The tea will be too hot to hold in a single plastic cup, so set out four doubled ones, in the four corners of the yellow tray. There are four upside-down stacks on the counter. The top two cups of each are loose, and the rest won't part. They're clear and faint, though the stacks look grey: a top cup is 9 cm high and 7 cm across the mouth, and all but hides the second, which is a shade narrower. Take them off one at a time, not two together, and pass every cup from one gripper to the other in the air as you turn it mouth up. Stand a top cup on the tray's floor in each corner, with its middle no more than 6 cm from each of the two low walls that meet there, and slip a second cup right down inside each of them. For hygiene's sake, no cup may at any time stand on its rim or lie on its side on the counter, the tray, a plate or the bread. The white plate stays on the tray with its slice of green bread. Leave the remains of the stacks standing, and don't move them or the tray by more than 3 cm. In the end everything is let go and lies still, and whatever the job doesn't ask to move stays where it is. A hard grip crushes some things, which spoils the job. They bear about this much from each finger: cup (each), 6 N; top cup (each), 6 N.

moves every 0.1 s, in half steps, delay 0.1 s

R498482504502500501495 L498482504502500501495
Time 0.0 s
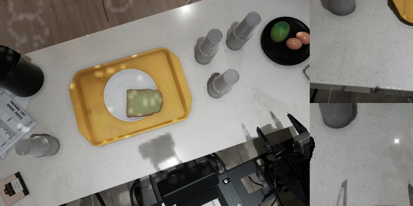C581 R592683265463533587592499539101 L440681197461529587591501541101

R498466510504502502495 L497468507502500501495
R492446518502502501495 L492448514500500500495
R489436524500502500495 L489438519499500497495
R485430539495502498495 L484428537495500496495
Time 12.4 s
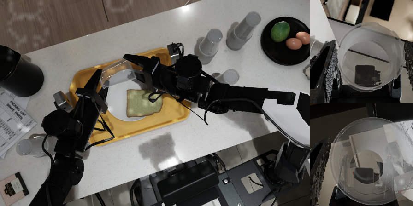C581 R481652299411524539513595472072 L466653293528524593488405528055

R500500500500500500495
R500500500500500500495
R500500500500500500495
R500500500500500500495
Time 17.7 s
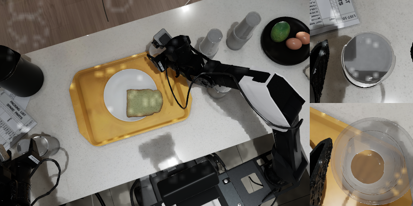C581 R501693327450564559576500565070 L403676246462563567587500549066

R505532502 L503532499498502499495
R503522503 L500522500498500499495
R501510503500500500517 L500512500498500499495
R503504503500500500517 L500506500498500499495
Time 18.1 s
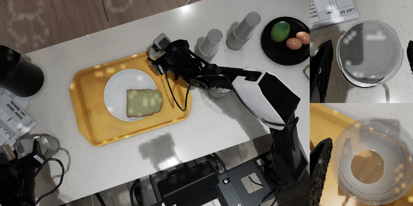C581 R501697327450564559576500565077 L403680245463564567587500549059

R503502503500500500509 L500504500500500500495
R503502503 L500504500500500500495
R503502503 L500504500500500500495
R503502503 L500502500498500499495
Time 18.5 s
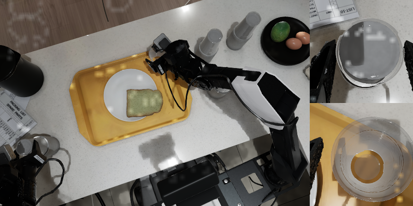C581 R501697327450564559576500565086 L403680245462564567587500549053

R503502503 L500502500498500499495
R503502503 L499502502500500500495
L500504500498500499495
L500504500498500499495
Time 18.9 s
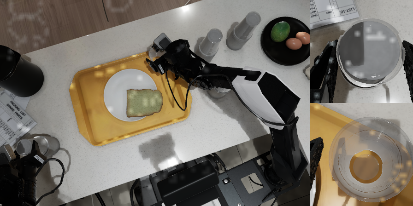C581 R501697328450564559576500565086 L403680245462564567587500549050

R501484498 L500484500500500500509
R501466498 L500464500
R500458496496502505500 L500442500
R496446498492504514500 L497420503
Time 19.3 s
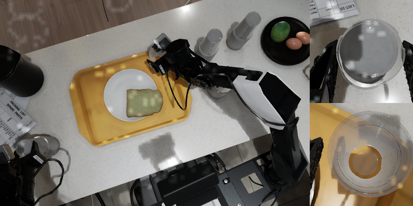C581 R502695327451565558576500565086 L404676245464566566587500549051

R497458497493502510500 L497432503
R498462495492504512500 L495434502
R497462492487506518500 L496430500
R498462495488506517500 L495428502
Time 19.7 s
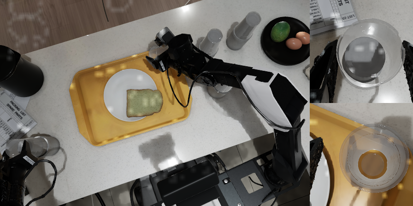C581 R501689326446565554577513562086 L404663245464566566587500549051

R499458493488506517500 L518442519506498492500
R500456491485508519500 L539458535506498481500
R501464494489506515500 L535472533507502485500
R500466496492506514500 L540486538505502485500
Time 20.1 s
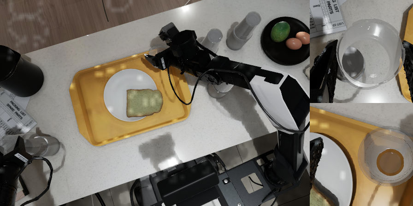C581 R501683324441564550578527557086 L409653250468565569587491549051

R499468493489506515500 L551496543505498480500
R498466490489506515500 L560496551507502479500
R498462490488506517500 L561498549508502477500
R497462488487506518500 L561498549506500476500
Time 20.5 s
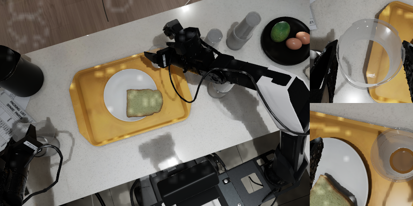C581 R500678322437562547577540550086 L419652258476566571583475551051

R498464486488506517500 L559500549505500478500
R498464486489506515500 L560502551507502479500
R497464483486506516500 L563502550508500477500
R495468482486504516500 L561504549505500478500
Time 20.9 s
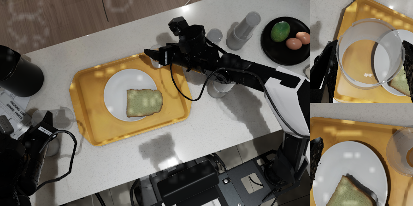C581 R500673321433559545574553541086 L430652266485566574576460551051

R494464480488504517500 L561502549508500477500
R492462479487506518500 L563504550509500475500
R494466480488504517500 L554504542506500481500
R493464477486506518500 L554504542506500476500
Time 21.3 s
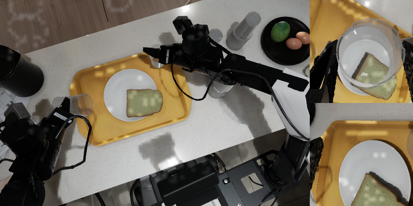C581 R499667318428555542569564533086 L441653275495564577568446549051

R490462474481508522500 L558502546509498469500
R486458467482506525500 L557504545512498468500
R486458467482506525500 L555506540510498467500
R484460467480508524500 L546504534510498467500
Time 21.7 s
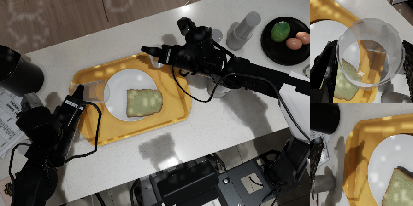C581 R497661313422549539559578518086 L451652283505556582552428546051

R482462466482508525500 L542508530509498469500
R482468468483506523500 L535510524509496469500
R483472468481506522500 L535510520508498468500
R484476473480508524500 L529508518508498468500
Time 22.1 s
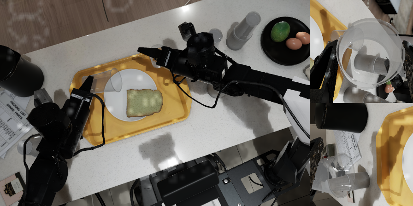C581 R493656308417542537546589503086 L459652288516547587532415541051

R483480475481508522500 L526508516509498469500
R489488484490504513500 L516508509506500483500
R490490487489504515500 L513510506504498482500
R490490489486508518500 L514504508507496475500
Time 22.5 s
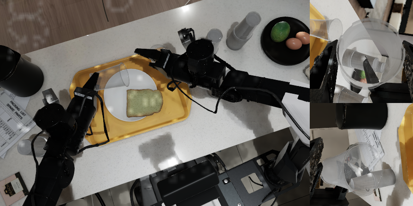C581 R491654305414535537534594491086 L462652291522539590515408536051

R490492487490504513500 L512506508506498481500
R490492487488504517500 L512508508505500480500
R488492488482508520500 L514506508508498473500
R492498490488504512500 L508510506504498482500
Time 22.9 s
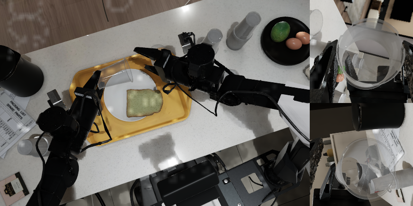C581 R489652303412528538521596480086 L465651292526529592498405530051

R492496490491504511500 L507512503502498486500
R489498491486506516500 L508506506505498480500
R491502491491502509500 L506506505504500486500
R496506494 L504510502
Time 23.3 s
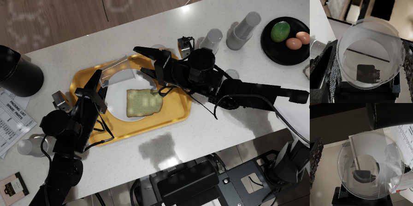C581 R488652302411523539513595473086 L467652293528523593488405527051

R497500497 L500506500
L499504502
R499498497
R500500496
hold
R499498497
R499496497
R499496497
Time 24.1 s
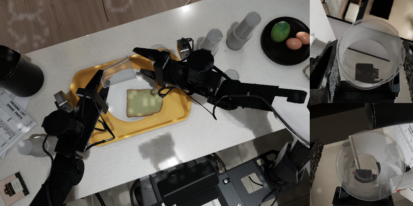C581 R487652302411524539513595473086 L467652293529523593487405528051

R499498497
R499498497
R499498497
R486498492499500502495
R475498487499500502495
R467500481500500500495
R466500483500500500495
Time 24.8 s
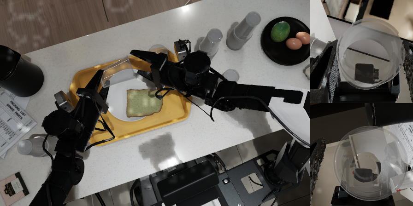C581 R484652301411523540513595473081 L467653293529523593487405528051

R478500486497498501495
R490502493498498499495
R499500497500500500495
R499498497500500500495
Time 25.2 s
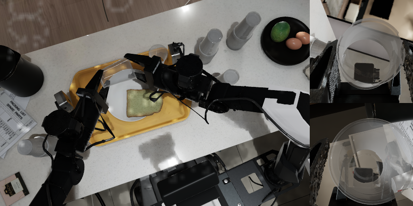C581 R482652299411524539513595472074 L467653293529523593487405528051

R499498497500500500495
R499496497500500500495
R499498497500500500495
R499498497500500500495
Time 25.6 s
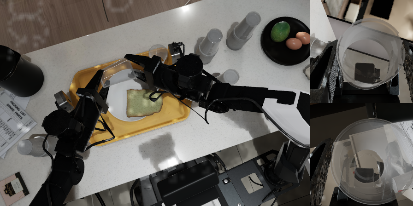C581 R482652299411523539513595472067 L467653293529524593487405528051

R499500497500500500495
R499500497500500500495
R499498497500500500495
R499498497500500500509
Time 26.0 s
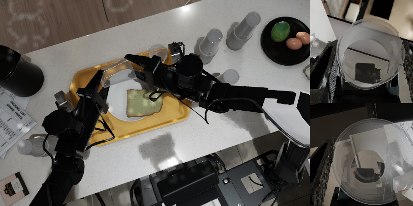C581 R482652299411523539513595472066 L467653293529524593487405528051

L498498499500498500520
R499498497 L496500498500500500520
R512500503502498496500 L507500490500500500511
R526500511506496492500 L512502483
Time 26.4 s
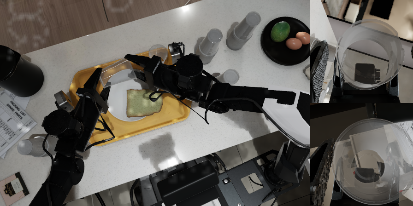C581 R482653299411524539514595473066 L467653293528523593487405528069

R534500522516494483500 L531502481
R537496530523492478500 L543498482499498502500
R534500531522492475500 L553500484499498502521
R533500534522492475500 L555496485500498500521
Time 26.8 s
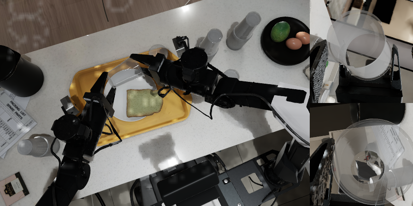C581 R487655303413533537531594488066 L472654290525525594487405529079

R528500535522492475500 L554498487500498500512
R528500536524492476500 L554500487
R526502536524490476500 L549502489499500502500
R523508537523492473500 L544504489499498502500
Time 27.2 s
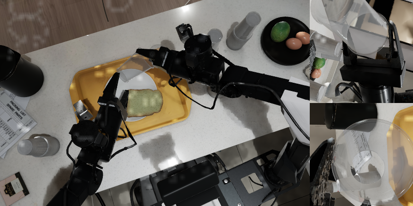C581 R493655309417542537548587508066 L480652288522523595486405527090

R520510538523492473500 L541508492497498503500
R519516537523490473500 L538508493
R520518538522492475500 L533504495499498502500
R519518537522492475500 L531502494
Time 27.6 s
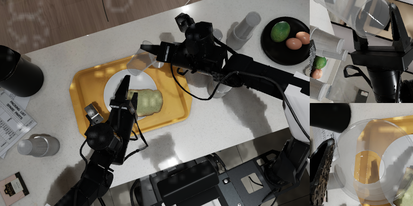C581 R496658315423551539562574527066 L486653287518525595487405528090

R517520536523492473500 L528502495499498502500
R514520537523492473500 L524504495
R513524534521492472500 L523502497497498501500
R512526532521492472500 L520500500499496502500
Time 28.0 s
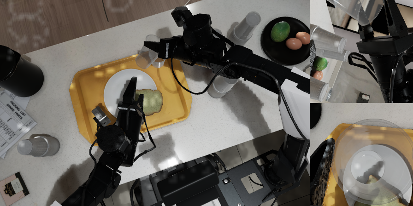C581 R499661321431558543572554543066 L490653286516526595487405528090

R510524526523492473500 L515498500
R507522523522492475500 L510502498
R505514513511496485500 L505500498
R504514511512496483500 L505500498
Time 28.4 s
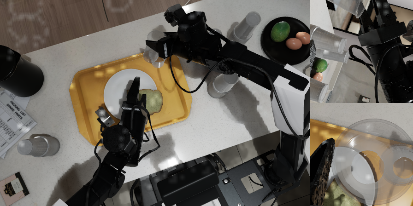C581 R500665325438562548576535554066 L491654286515526595487405528090

R504514511518494480500 L505500498
R502512505513494486500 L504500500
R499514502514494484500 L504500500
R500512504521492479500 L503500499
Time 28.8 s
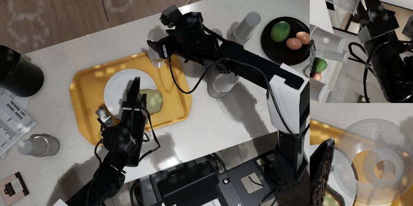C581 R502667328444563554578518560066 L491653286515526595487405528090

R497512501514494484500
R498512499510494487500
R500512500514494484500
R498508499509496491500
